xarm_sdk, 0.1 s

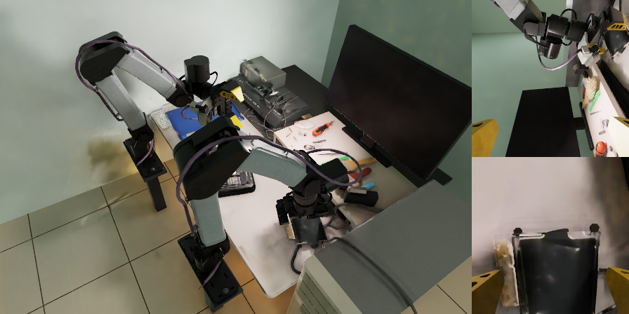R 285 -272 38, 24 6 -97, 88 -44 19, 90. L 258 24 217, 20 -98 -1, -1 0 -100, 94. Camera -123 -568 787, 36 58 -73, 84 -53 -1
right.set_servo_cartesian([285.2, -271.6, 37.8, 168.9, -9.0, 64.8])
right.set_gripper_position(811)
left.set_servo_cartesian([257.9, 23.7, 217.1, -90.4, -0.7, -168.2])
left.set_gripper_position(849)

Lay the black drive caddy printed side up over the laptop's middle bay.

right.set_servo_cartesian([288.9, -270.6, 30.7, 168.8, -9.4, 65.3])
right.set_gripper_position(813)
left.set_servo_cartesian([257.7, 23.8, 217.1, -90.4, -0.8, -168.2])
left.set_gripper_position(850)
